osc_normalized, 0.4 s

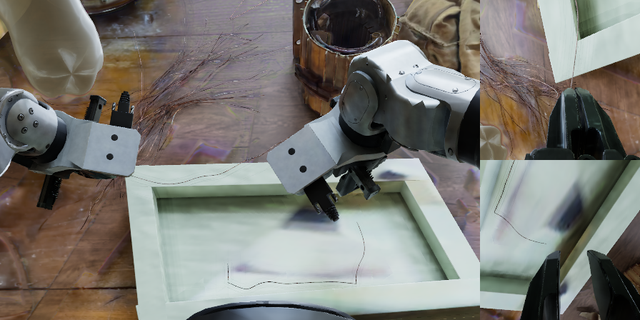R 287 -53 131, -2 15 -99, 85 53 6, 21. L 309 200 105, 16 -30 -94, -96 19 -22, 0. Camera -3 -1 712, 47 8 -88, 4 -100 -6

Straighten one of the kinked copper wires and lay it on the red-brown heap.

[-0.065, -0.032, -0.027, -0.012, 0.019, 0.157, 0.46, 0.094, 0.113, -0.010, 0.007, -0.007, 0.172, 1.00]
